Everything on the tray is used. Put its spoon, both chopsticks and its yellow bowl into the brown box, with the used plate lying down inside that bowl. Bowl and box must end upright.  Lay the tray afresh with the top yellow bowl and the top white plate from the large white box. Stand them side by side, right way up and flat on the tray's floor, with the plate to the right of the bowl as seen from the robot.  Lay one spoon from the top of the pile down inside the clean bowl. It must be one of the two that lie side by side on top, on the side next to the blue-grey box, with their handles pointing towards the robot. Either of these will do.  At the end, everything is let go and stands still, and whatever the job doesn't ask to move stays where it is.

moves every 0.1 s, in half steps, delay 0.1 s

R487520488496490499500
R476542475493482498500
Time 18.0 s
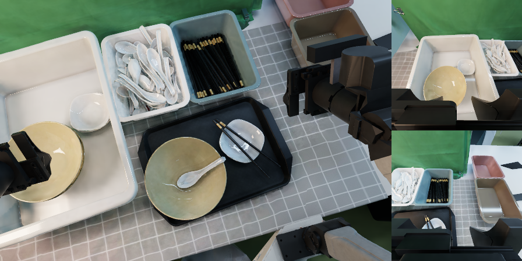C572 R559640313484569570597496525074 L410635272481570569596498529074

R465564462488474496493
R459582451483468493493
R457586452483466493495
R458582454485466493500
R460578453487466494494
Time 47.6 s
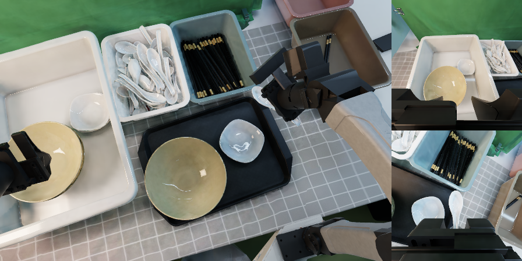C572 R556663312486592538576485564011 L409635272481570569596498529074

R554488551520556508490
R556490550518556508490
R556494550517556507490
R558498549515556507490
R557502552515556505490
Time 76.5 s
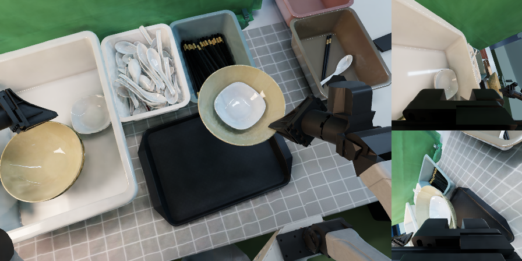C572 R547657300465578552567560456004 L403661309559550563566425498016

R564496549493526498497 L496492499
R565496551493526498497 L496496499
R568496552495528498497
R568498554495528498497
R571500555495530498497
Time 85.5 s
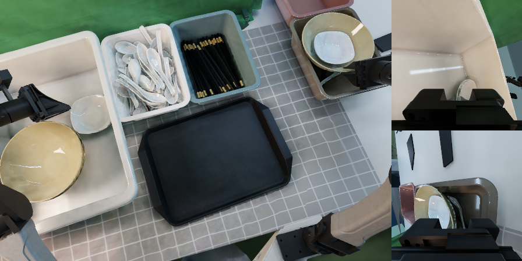C572 R613677350509580559522556420020 L398685324559553560567425500016

L513488508503504501500
L513488506
L513486506
L513486506
L508486505
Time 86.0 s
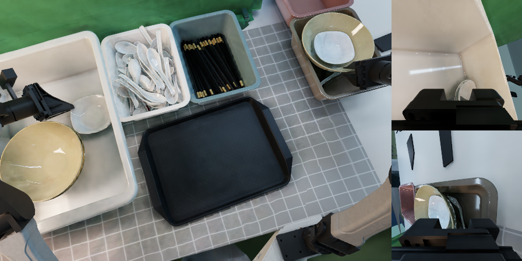C572 R613677350509580559522556420020 L400685325560553559567426499016

L506486504
L504484505
L501484504
L501484504
L501484504
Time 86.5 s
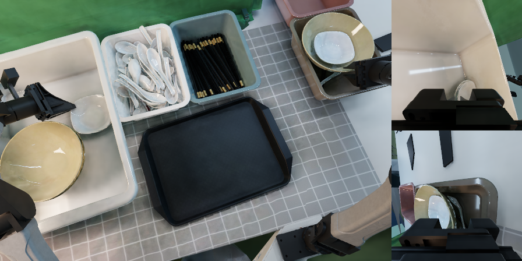C572 R613677350509580559522556420020 L401686325561553559567425499016

L501484504
L501486502
L501486502
L501486502
L501486502
L501486502
L501486502
L500488500
L500490500
L500496500
hold
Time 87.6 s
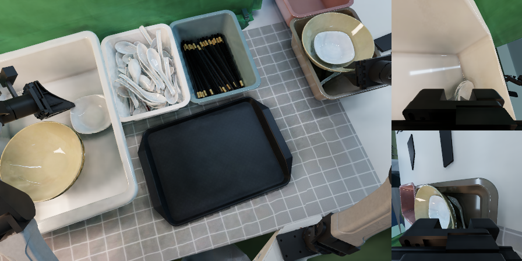C572 R613677351509580559522556420020 L401683325560553560567426498016

L500504500
L500504500
L500504500
L500504500
L500504500
L500504500
L500504500
L500504500
L495502498
L488502496
L486500497
L483502495500498500500
L482510492
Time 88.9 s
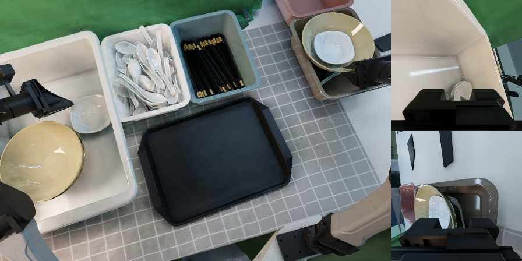C572 R613677351509580559522556420020 L401681326560553561568426497016

L481518488495496498500
L483518489495496498500
L486518490
L490518491
L493518492
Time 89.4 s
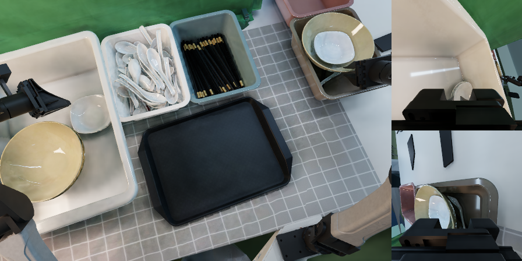C572 R613677351509580559522556420020 L399681326559553561568427498016

L493518492
L495518491
L495518493
L500516494
L502516495
L503516497
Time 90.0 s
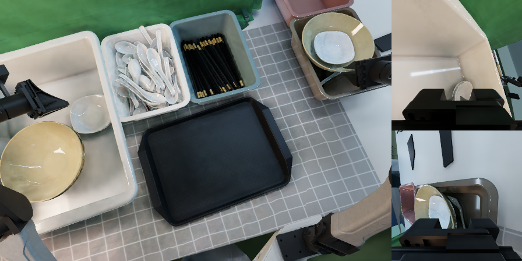C572 R613677351509580559522556420020 L398681325559553562568426499016

L503514497
L501510497
L502504499
hold
hold
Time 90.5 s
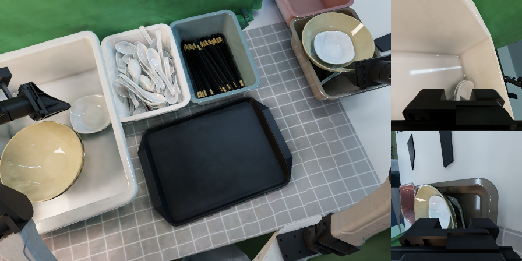C572 R613677351509580559522556420020 L399683325559553561567426500016

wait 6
L505498502503502501500
L510498503
L512498504501504502500
L513496506
L516492509503504501500
L520492510
L515492507
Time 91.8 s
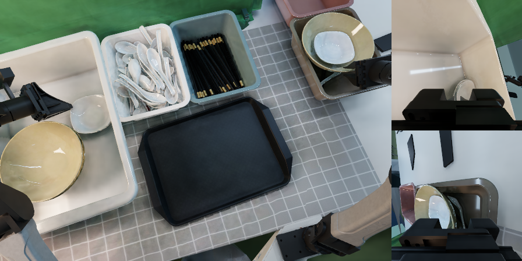C572 R613677351509580559522556420020 L400684324560554560567426500016

L508492505
L502492506
L501492504
L501492504
L501492504
L501492504
L501492504
L501492504
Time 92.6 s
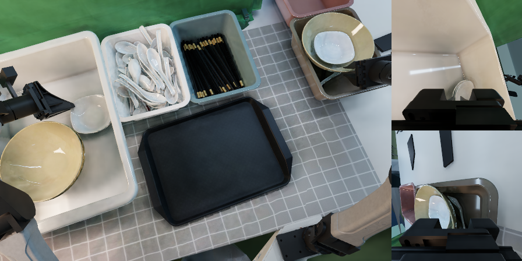C572 R613677351509580559522556420020 L401684325560553559567426498016

L503492501
L503494501
L500494500
L500494500
L500494500
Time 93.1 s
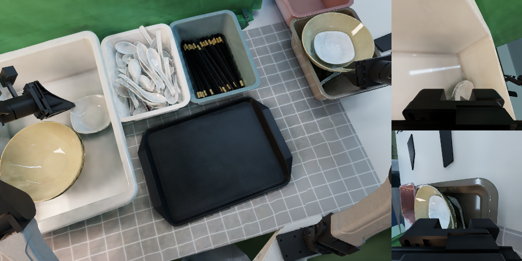C572 R613677351509580559522556420020 L401684325560553559567426498016

L500494500
L500494500
L500494500
L500494500
L500494500
L500494500
L500494500
L500494500
L500494500
L500494500
L500496500
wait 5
L506504500498502501500
L511510500497504499500
L518514502497506499500
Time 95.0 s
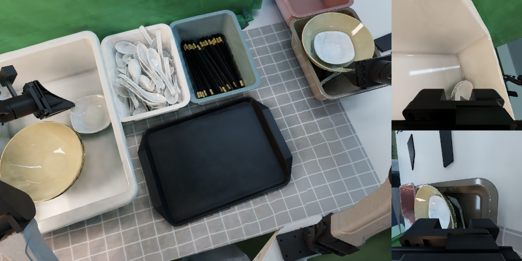C572 R613677351509580559522556420020 L402683325560553559567426498016

L520516503497506499500
L518518504497506499500
L516518503497506499500
L515518501497506499500
L515520501497506497500
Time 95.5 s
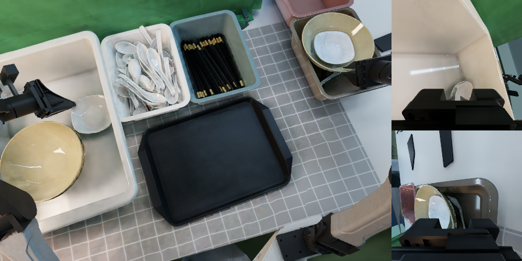C572 R613677351509580559522556420020 L403682326560554559568427498016

L511522500496504495493
L506522500496504495493
L506524500496504495488
L508530497495504493495
L507534495495504493500
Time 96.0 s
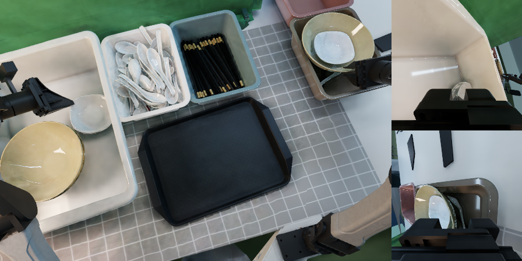C572 R613677351509580559522556420020 L402681326560554559569428496003

L508534497495504493500
L508534497495504491500
L507510495498502494498
L504484494501502496498
L504450492506502498498
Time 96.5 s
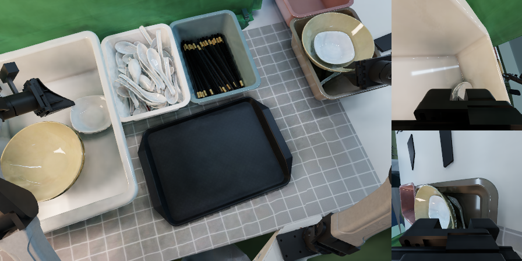C572 R613677351509580559522556420020 L402682326560555558569428497002

L503426490509502501498
L502404487511502502498
L503382484514502503498
L503366478517502505498
L503360473518502504498
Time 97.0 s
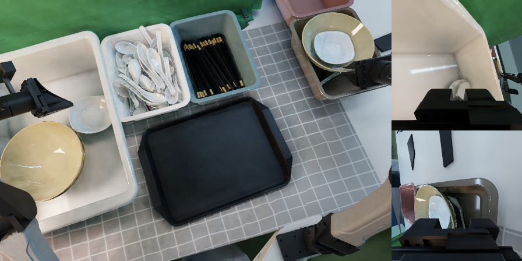C572 R613677351509580559522556420020 L403676324561555557569427497002

L504364464517500505499
L508374457514500503499
L509388450509500501499
L509400448
L506416451
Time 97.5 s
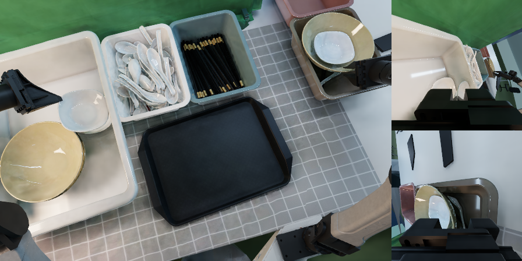C572 R613677351509580559522556420020 L406657319560553560570429492002

L502426453
L498444465
L495458474
L494470483
L493474488
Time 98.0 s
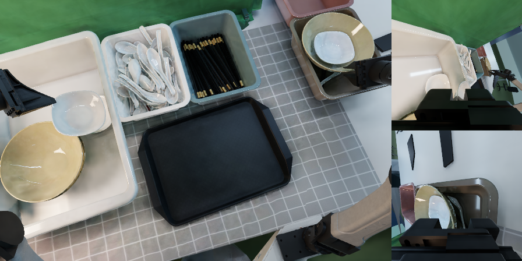C572 R613677351509580559522556420020 L408649314561553559569428493002

L491474488507498502499
L492472490507498502499
L493472492507498502499
L495476498508500504499
L498486501
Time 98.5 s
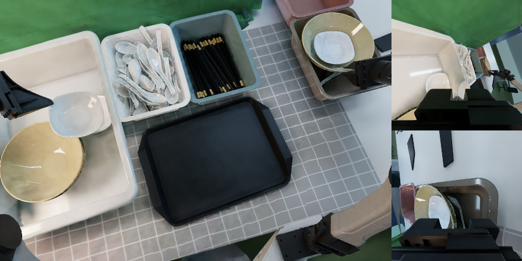C572 R613677351509580559522556420020 L407647312560553560569428493002

L501496502
hold
hold
hold
hold
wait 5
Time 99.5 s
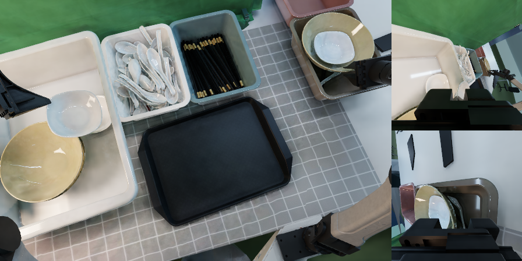C572 R613677351509580559522556420020 L407646312560552561570429491002

L499504503
L498504501
L498506501
L500508500
L500508500
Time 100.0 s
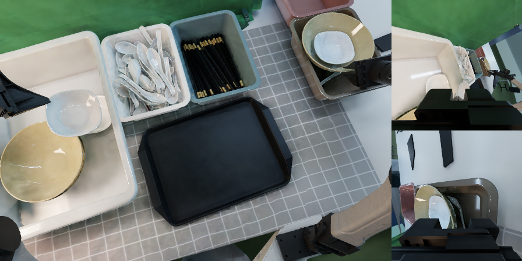C572 R613677351509580559522556420020 L407645312560552561570430490002

L500508500
L524494496
L548482491
L570470487499498498499
L587450488502496499499
L590444491509492501499
L583450493511486500499
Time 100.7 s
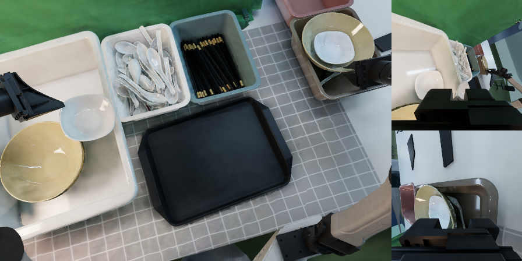C572 R613677351509580559522556420020 L420644309563552558568427492002

L575470496508482499499
L572484504508478497499
L571492508507476495499
L573492508506474494499
L574486510509474495499
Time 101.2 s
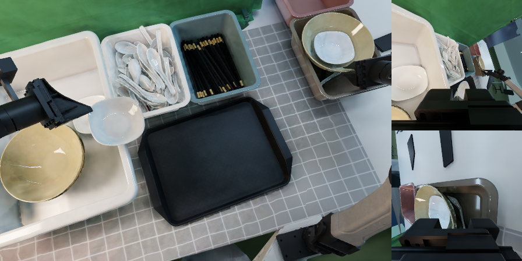C572 R613677351509580559522556420020 L436643305561550562566425496002

L574482510511474494499
L573478508511474494499
L573480508510472492499
L571482508508472493499
L570484506507472491499
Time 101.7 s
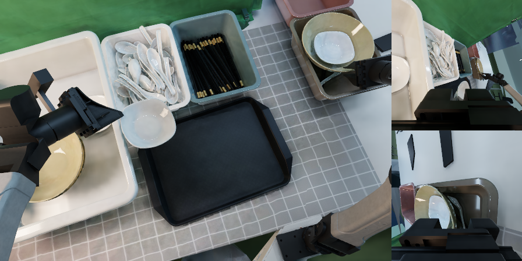C572 R613677351509580559522556420020 L454644303556548567564423502002

L570486506507470491499
L570486505507470489499
L572484504507470489499
L570482505509470488499
L568484505509470488499
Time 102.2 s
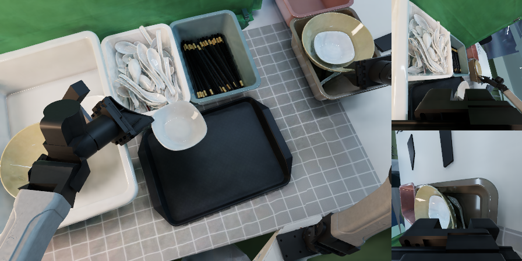C572 R613677351509580559522556420020 L474646300551547572561421509002

L567486503509470488499
L566490506507470489499
L565494504506470487499
L563502505506472487499
L562514507506474487499
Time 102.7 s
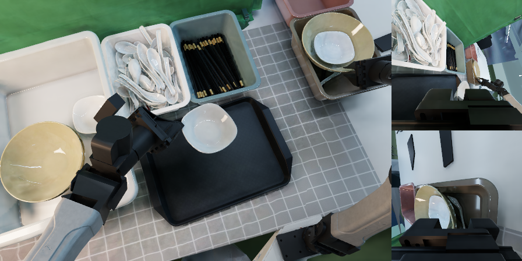C572 R613677351509580559522556420020 L492648297546545576557419514002

L558530509505476490499
L557544511503478490499
L555556510502480493499
L552558509504482492499
L548556508506484494499
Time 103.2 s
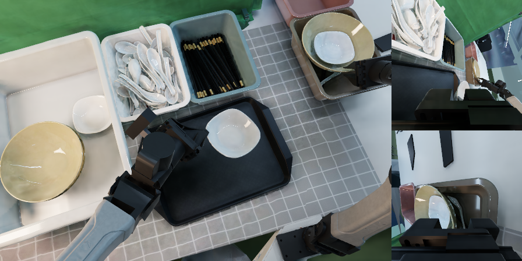C572 R613677351509580559522556420020 L506657295542545578555418518002

L544554510506486494499
L527532511508486493499
L524526513507488491499
L519520512507488491499
L523520511507490491499
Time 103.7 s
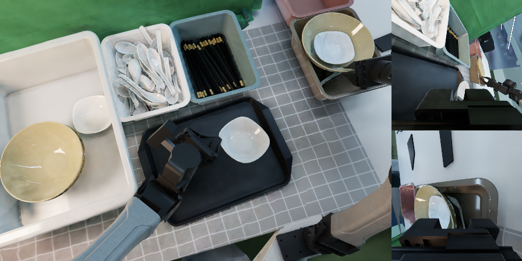C572 R613677351509580559522556420020 L513667294540546579554418519002

L522524507506492494499
L518520504506492494499
L513516506506492494499
L508512505506492494499
L508512505504492494499
